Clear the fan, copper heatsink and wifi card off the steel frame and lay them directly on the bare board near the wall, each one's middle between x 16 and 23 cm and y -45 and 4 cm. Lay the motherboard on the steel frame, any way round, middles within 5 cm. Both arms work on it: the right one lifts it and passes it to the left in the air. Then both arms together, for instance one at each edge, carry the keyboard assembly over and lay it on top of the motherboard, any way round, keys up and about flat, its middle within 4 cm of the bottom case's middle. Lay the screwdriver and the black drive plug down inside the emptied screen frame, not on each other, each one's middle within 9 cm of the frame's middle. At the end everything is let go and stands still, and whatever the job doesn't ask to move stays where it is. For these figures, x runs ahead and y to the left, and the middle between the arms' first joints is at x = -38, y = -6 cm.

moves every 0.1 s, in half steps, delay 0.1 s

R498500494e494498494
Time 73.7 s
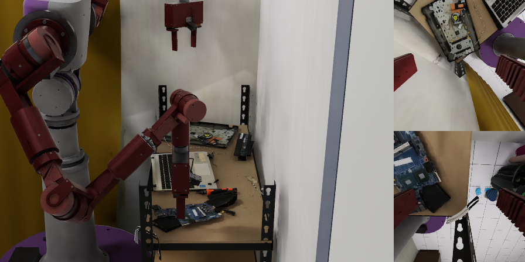C522 R490695592500600502502502400093e428671548 L489634784499600494433495426092e421513749

R494502480504506498500e476494476 L502496504
R490500454506512494500e452484450 L502496504
R484494430508518492500e430470428
R480484414508522490500e414452412
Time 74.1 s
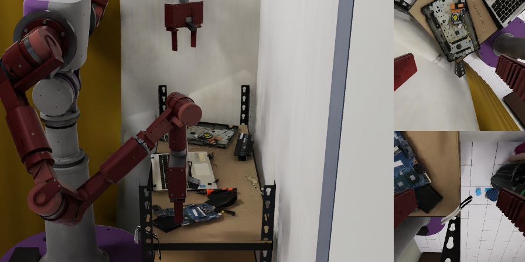C522 R489695584503600504496504400093e422667541 L489634784499600494433495426092e421513749

R476468402508522488500e400432402
R472448398506522484500e392408400
R472426404504522482500e392384402
R476410422502516482500e404364414
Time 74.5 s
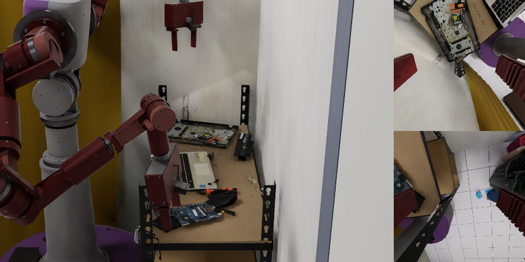C522 R484685564515599508480511403093e402651522 L489634784499600494433495426092e421513749

R480394442502512482500e414342424
R486386470500508484500e432330440
R490388500500502486500e452326458
R494394526500498490500e470330476
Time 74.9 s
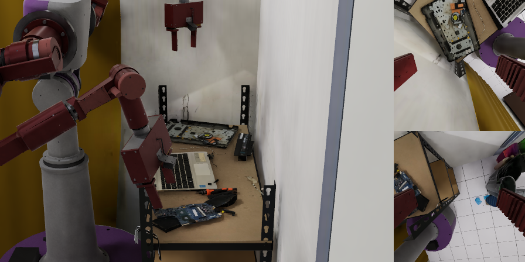C522 R481661554529595507474515404093e385619508 L489634784499600494433495426092e421513749

R496408544500494492500e484340490
R494432558502492496500e500360500
R496446558502494498500e506388508
R496466550502494500500e512416510
